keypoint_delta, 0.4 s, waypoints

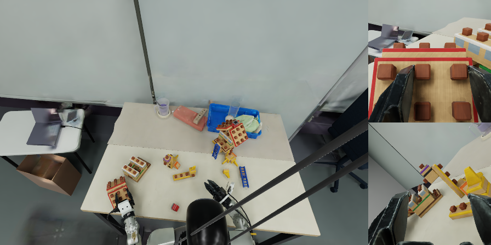R 145 888 376, -69 -15 70, 43 70 57, 54. L -282 928 337, -47 -3 88, 88 -1 47, 45. Camera 1016, 2 75 66, 100 -3 0

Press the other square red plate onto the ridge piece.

R500501500501502503498496498 L502500499462496480542496523
